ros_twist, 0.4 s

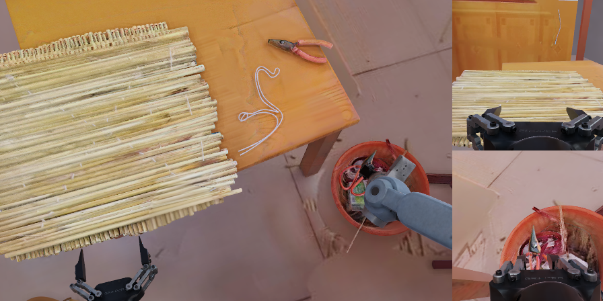R 446 -439 171, 39 -31 -86, -81 -56 -17, 34. L 420 216 569, 95 -13 -27, -14 -99 0, 104. Camera 196 77 1530, 31 -12 -94, -36 -93 0

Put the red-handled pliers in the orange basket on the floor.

right_twist: {linear: {x: -0.024, y: 0.039, z: 0.204}, angular: {x: -0.07, y: -0.07, z: 0.65}}
right_gripper: {position: 0.042}
left_twist: {linear: {x: 0.000, y: 0.000, z: 0.000}, angular: {x: 0.00, y: 0.00, z: 0.00}}
left_gripper: {position: 0.104}
